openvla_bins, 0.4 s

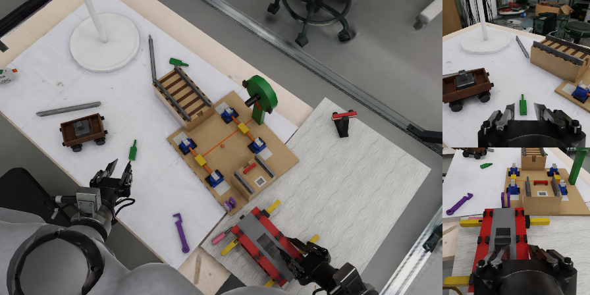R 147 228 946, -51 -29 81, 75 -62 25, 30. L -245 37 995, 8 -55 83, 100 9 -4, 32. Camera 1016, 0 -37 -93

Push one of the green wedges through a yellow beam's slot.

128 128 128 128 128 128 55 129 137 162 128 128 128 94
